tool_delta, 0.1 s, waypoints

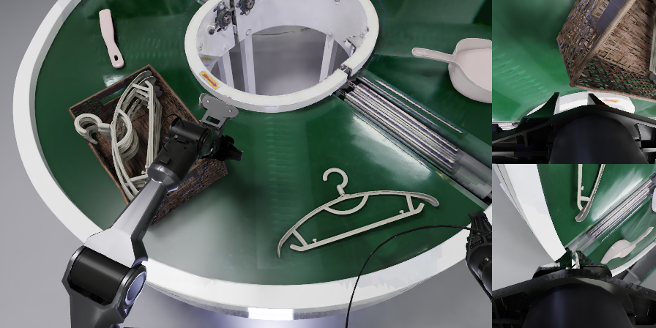R 378 690 195, 20 76 62, -26 -57 78, 5. L -118 710 444, 4 83 56, -90 -21 37, 34. Camera 879, -6 87 48, 100 7 0

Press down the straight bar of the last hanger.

R507508508501501501501 L498454495504498502500
